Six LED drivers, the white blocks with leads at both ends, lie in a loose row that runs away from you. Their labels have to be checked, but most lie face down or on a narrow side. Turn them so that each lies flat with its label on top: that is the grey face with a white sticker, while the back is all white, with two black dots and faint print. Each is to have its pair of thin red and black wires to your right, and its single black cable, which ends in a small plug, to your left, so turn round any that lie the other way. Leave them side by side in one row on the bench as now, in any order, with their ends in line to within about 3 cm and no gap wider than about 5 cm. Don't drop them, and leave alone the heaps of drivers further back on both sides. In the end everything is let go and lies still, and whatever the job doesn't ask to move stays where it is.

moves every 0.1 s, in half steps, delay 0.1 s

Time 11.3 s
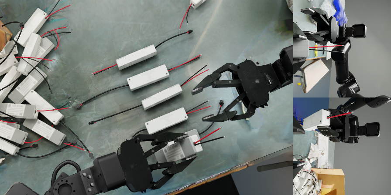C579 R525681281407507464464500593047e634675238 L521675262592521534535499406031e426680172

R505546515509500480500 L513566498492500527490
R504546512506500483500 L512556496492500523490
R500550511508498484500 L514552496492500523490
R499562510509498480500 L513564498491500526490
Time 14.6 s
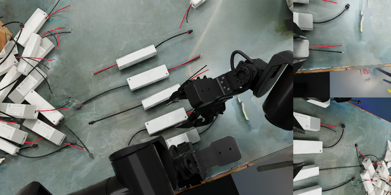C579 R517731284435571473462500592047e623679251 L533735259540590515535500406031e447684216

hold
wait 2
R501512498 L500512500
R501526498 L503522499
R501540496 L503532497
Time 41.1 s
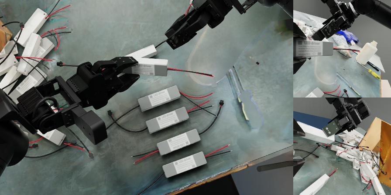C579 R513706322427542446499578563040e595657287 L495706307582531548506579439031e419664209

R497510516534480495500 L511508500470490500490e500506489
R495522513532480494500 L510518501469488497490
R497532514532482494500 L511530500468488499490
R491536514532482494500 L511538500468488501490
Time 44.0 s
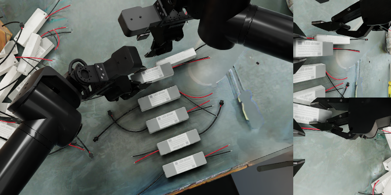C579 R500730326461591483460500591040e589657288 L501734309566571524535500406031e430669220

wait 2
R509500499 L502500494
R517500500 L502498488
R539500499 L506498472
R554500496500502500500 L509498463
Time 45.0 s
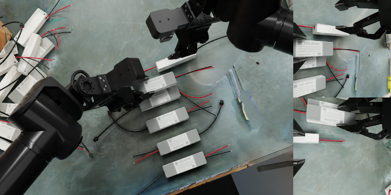C579 R515731325462591483461500592040e602656286 L502733302567571524535500406031e427669216

R522498499500502500500 L501502496
R522496499
R525496501
R519496500
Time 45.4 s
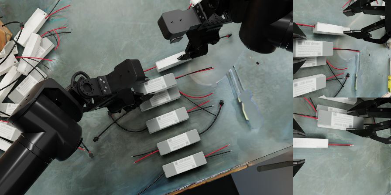C579 R521731325462591484461501592040e607655284 L502733302567571524535500406031e427669215

R515498501
R513498500
R513498500
R513496500501502503500
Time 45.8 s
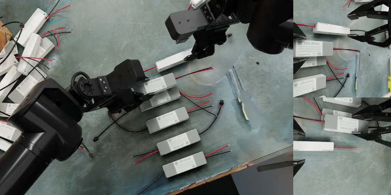C579 R524731325462591483461501592040e610655283 L502733302567571524535500406031e427670215

R513496500e514506490
R506498500
hold
hold
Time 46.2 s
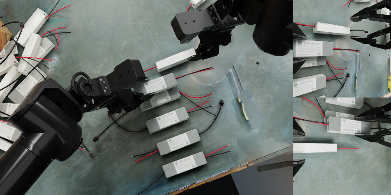C579 R526731324461591484462500593040e612655282 L502733302567571524535500406031e427670215

R499496504
R499496502
hold
hold
hold
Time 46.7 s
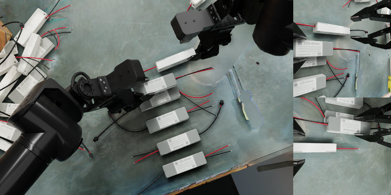C579 R526730324461591484462500593040e612655282 L502733302567571524535500406031e427670215

hold
R498514499
R494526498
R496534494
R498534495
R501530496
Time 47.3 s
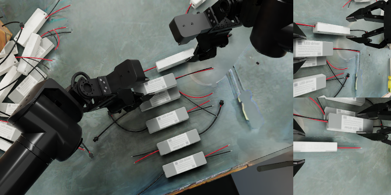C579 R526735325460591485462499593040e611657282 L502733302567571524535500406031e427670215

R499520496
R499518497
R499518497
R501518496
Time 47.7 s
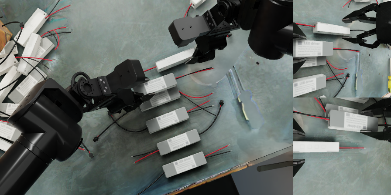C579 R525738325460591485462499593040e610658281 L502733302567571524535500406031e427670215

R501516496
R498514499
R498512499
R499508497500498500461
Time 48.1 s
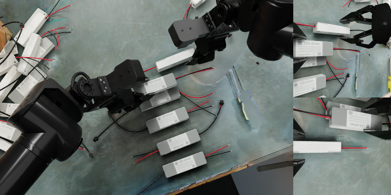C579 R525741325461591485462499593040e609659281 L502733302567571524535500406031e427670215

R501506498500498500461
R501506498498500499474
R501504498499500497480
R501504498501500498480
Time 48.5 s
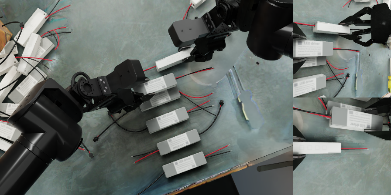C579 R525741325461591484462500592021e608660281 L502733302567571524535500406031e427670215

R501504498500500500480
R501504496
R501504496
R501504496
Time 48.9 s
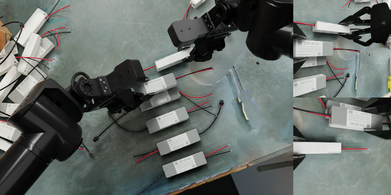C579 R525741325461591484462499592021e608659281 L502733302567571524535500406031e427670215

R501504496
R503498499
R506492502
R516474514
R522458527
R524444538503496503490 L497500509
R526442541504490506490 L493500519
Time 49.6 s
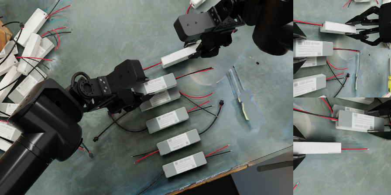C579 R529737327462591483461501592021e611657282 L502733302567570524535500406031e427670216

R521442535507484511490 L488512534
R512444526508480513490 L487522542
R505446517508480513490 L490536528
R500448511508480513490 L493540513
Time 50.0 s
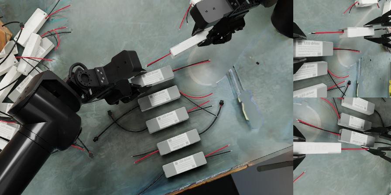C579 R533727331458588480449495586021e614653282 L501736308567570525534500406031e430670219

R499458508509480512490 L497532501
R499470508509480512490 L501522498
R496482505508478513490 L503510499500500500514
R495490502508478513490 L501506498500500500508
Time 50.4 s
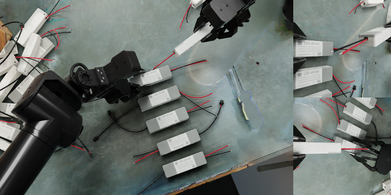C579 R533721331453586478437486577021e614652282 L500741309567570525535500406031e433672220

R489494494506478513490 L500500500499500502506
R487496489506478513490 L497498501
R483494483506478513490 L498484499504504501500
R480494480506480513490 L496472499506506500500
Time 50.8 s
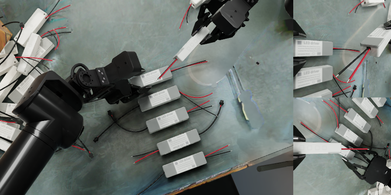C579 R531720329450582473427477564021e612653283 L500741308566571525534500406038e432671220

R476494477508480513490 L489454490513518500500
R477496475508478513490 L481442481519528500500
R475494474506478513490e482520498 L475440474521528501500
R473494474507480511490e482520498 L477440469520528503500
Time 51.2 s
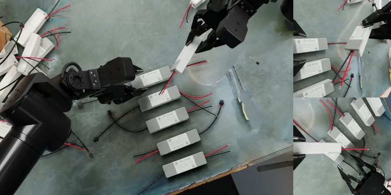C579 R527720323448579469420467550021e609655283 L498731305570568522520510403038e427668217

R479494482503488510490 L486460480514520503500
R476494479503486510490 L485458482515520501516e483492483
R470494470506480513490 L482446472519528500516e478490477
R467494463508478513490 L484444473523530500511
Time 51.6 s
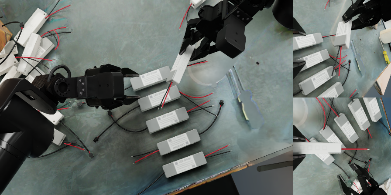C579 R523720318447577465417460539021e606658283 L495721300573566517502523403046e421664213

R469496463506478513490 L492454474523530502500
R467496463506476513490 L499462474523530502500
R466496464506478513490 L502468477523530502500
R466494464506478513490 L501482479521532501500
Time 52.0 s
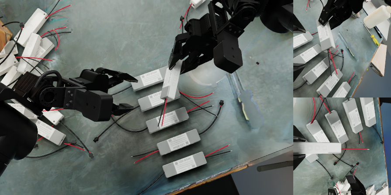C579 R516720310446574459416452523021e601660283 L494712293576564511480539410053e418662211

R466494464506478513490 L498492482521530501500
R468494465506478513490 L498500482521530501500
R469494468508478513490 L500502483523532502500
R472494471508478513490 L499504485523530502500
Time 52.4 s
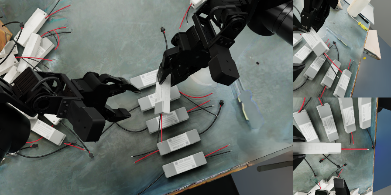C579 R510720302447571453418444507021e595662284 L495710288578563503460553425053e419662213

R473492474506478513490 L499502485521530501500
R476492479506478513490 L506506483521530501500
R477492481508478513490 L513512481523530502500
R478490484506480513490 L525522477521528501500
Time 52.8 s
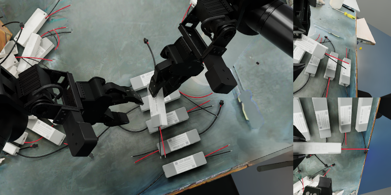C579 R506721295450569448423437491021e587663284 L496711284577564495444563446053e423662217

R479490486504484512490 L530524481516524502500
R484490492505488510490 L527520484513518500500e528522512
R488490498504490508490 L522516491511514500500e524520511
R491490501504490508490 L520516492509512499500
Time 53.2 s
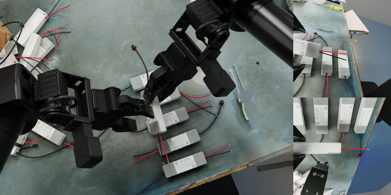C579 R504721292452568444429433480021e580663285 L501716279575565490436568464053e427665221

R491490501504492508490 L518514496508512501500
R491490501502494505490e490480511 L514512496506510500500
R491492501502496505490e495478513 L511508498504508499500
R501496504506494502490 L509508499504504499500
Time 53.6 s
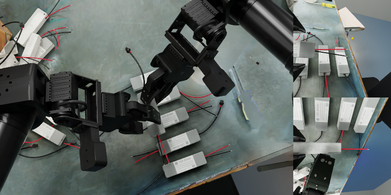C579 R502720291452566442433430476021e575661286 L504719278574566487433570474053e431667223

R499496502 L509506499504504499500
R495492502501496504490 L511506498504506499500
R495492502e496476511 L511506500504504499500
R501494504 L506504502502502501460
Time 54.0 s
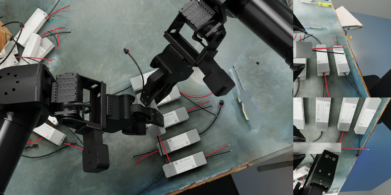C579 R502720290452566441435429473021e575659287 L506720277573566486432570479053e432668224

R501496503 L502502501500500500460
R499494502 L501500503500500500460
R496494501e502488507 L501500503500500500470
R496494501e502488507 L501500503500500500470
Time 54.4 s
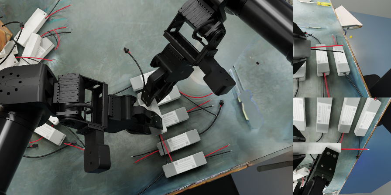C579 R502720291453567442435430472021e575657288 L507721277573567486432570480030e433668224

R497494501 L501500503500498500470
R498496499
R496498499
R496498501
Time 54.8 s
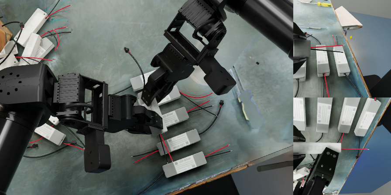C579 R502720291453567442435430472021e576656288 L507721277573567486432571480030e433668224

R496498501
R498498499
hold
hold
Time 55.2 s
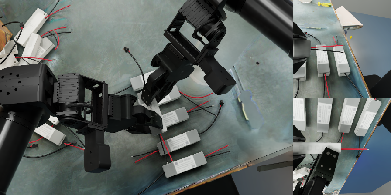C579 R502720291453567442435430472021e575656288 L507721277573567486432571480030e433668224

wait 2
R498498499500500500518
R498498499500500500518
R504490506500500500515 L499500502
R518488515501502496500e516474514 L499500502497498501490
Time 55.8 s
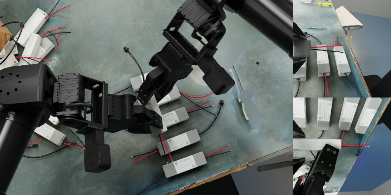C579 R501718291452566442436429472035e577655289 L507721277573567487432571479030e433668223

R532474529500514489500e557464518 L499500508492486504490
R546462538500522483500 L498504512487478506490
R542476526500516487500 L499506504490484503490
R545484510500520483500 L502500513490482503490
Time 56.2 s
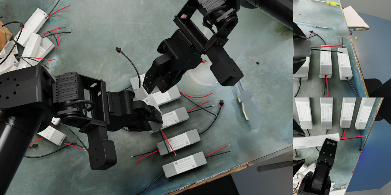C579 R506711296449567446429432481038e587649291 L507721279573568490433567468030e431669221

R550474503499530478500 L501498528485472505490
R555484483498532476500 L501498534483468507490
R544496465497532478500 L502498537483468507490
R538506454497530480509 L502496541483470505490
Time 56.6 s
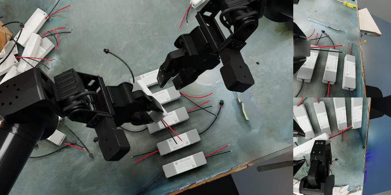C579 R513706296448574457419442499038e607642289 L507721286571570498439560448030e430669219

R534506459497532480509 L502496541483470505490
R529506466497532478506 L502496541483468505490
R526506469497532478500 L504494542483468505490
R525504473497532480500 L504494542483470505490
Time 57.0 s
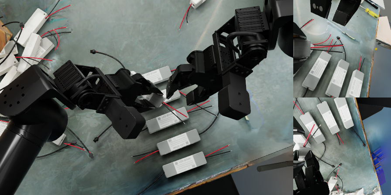C579 R518707290450580468414454522046e622638283 L506722295567574505452549427030e430670219

R525506473497532480500 L506494543483470505490
R524510475497532480500 L504500542485468505490
R522514474497532480500 L504504542485468505490
R521524471497532480500 L504510542483470507490
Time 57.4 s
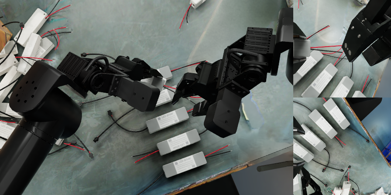C579 R521708286455587479417467545046e628637279 L507723303562578511470537412030e434671221

R518530468495532479500e497520497 L504516544483470507490
R512540462495532479500e483532505 L500516547485468507490
R503542456495532479500 L501518545485468507490
R497548454495532479500 L500516547483468505490
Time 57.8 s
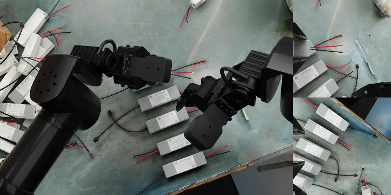C579 R524714281464592488427480566046e626640280 L507727312555582514490523403031e440672226

R491552459496532482500 L498516546483468505490
R494532470495516490500 L498508529492480504490
R496528475495514490500 L501506526492484504490
R496534482498522487500 L498510529490478505490
